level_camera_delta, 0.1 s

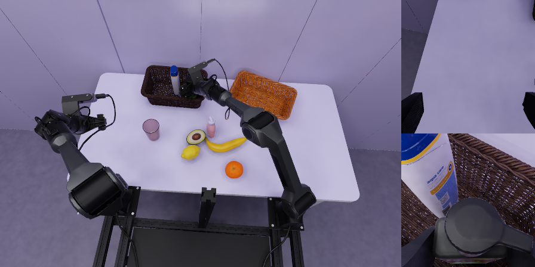R -27 855 702, -38 69 61, 85 0 53, 61. L -382 738 425, -7 87 48, 99 0 16, 99. Camera 953, 2 88 47, 100 -2 0

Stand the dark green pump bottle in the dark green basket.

R498502503501500502459 L500500500500500500501
